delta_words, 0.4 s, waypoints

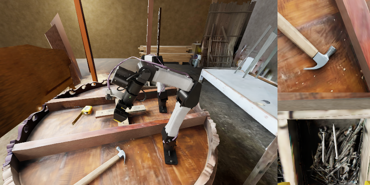R 73 517 1283, 0 100 5, 100 1 -5, 52. L -90 358 452, -47 88 3, 9 1 100, 94. Camera 663, 0 48 88, 100 0 0

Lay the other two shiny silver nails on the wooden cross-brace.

R down 6 away 1 tipnear 1 tipright 1 close 1
